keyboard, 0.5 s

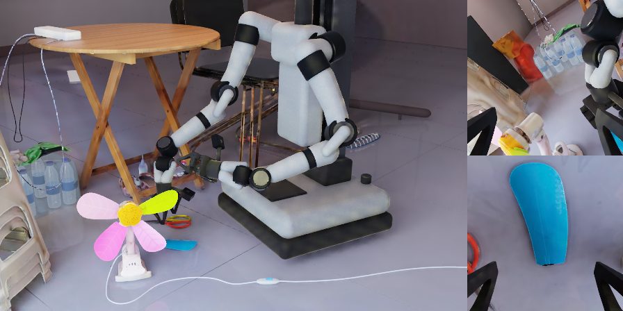R -234 886 1797, 9 100 -3, -34 0 -94, 89. L -145 634 1648, -83 6 55, 49 53 69, 89. Base. Camera 1001, 0 34 94, 100 0 0

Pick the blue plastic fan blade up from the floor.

R> a9 f36 s3 i1 q3 j3 L> d1 r3 w4
